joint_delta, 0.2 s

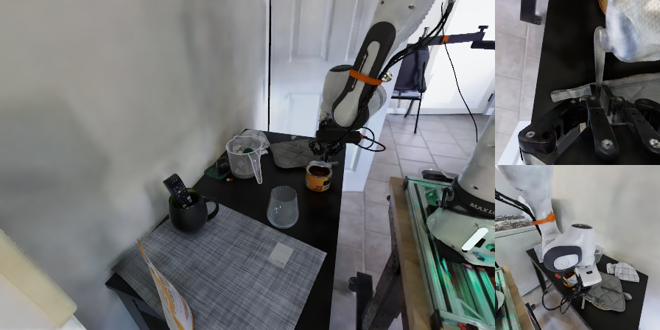R joints -22 17 -12 -152 -11 174 52, 360 -250 33, 3 -12 -99, 96 27 0, 7. Camera 315 571 530, 34 -76 -55, -92 -38 -4

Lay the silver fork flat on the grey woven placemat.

R483467499492501476479493
